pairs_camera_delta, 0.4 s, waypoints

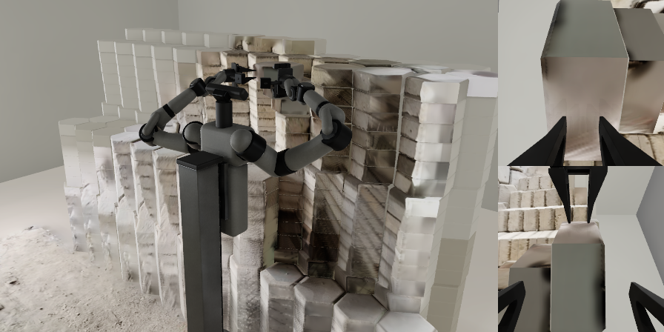R 107 -363 1893, -41 -31 85, 0 -94 -34, 89. L 19 -402 2002, 94 -12 30, 1 94 34, 27. Base. Camera 1740, 0 -94 -34

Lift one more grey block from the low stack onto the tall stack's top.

R: position x=+3 y=+1 z=+0 rotation rx=+0.0 ry=+0.3 rz=+0.1 grip=+1 | L: position x=+2 y=+1 z=+1 rotation rx=-0.1 ry=-0.1 rz=+0.2 grip=-1 | base forward=+0 left=+0 turn_left=+0.0
